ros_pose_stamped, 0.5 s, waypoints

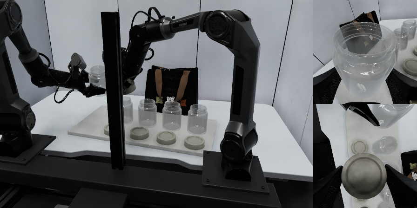R 227 50 217, 28 40 -87, 96 -18 23, 73. L 319 178 184, 65 -69 -32, -76 -59 -28, 75. Camera -576 -188 487, 92 14 -38, 16 -99 1
right_pose: {position: {x: 0.2270, y: 0.0501, z: 0.2168}, orientation: {x: -0.726, y: -0.639, z: -0.246, w: 0.058}}
right_gripper: {position: 0.0728}
left_pose: {position: {x: 0.3186, y: 0.1782, z: 0.1838}, orientation: {x: 0.689, y: -0.429, z: 0.565, w: 0.146}}
left_gripper: {position: 0.0745}

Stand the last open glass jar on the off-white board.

right_pose: {position: {x: 0.2434, y: 0.0965, z: 0.1410}, orientation: {x: -0.840, y: -0.474, z: -0.253, w: 0.079}}
right_gripper: {position: 0.0587}
left_pose: {position: {x: 0.3608, y: 0.2019, z: 0.1040}, orientation: {x: 0.771, y: -0.338, z: 0.502, w: 0.197}}
left_gripper: {position: 0.0621}
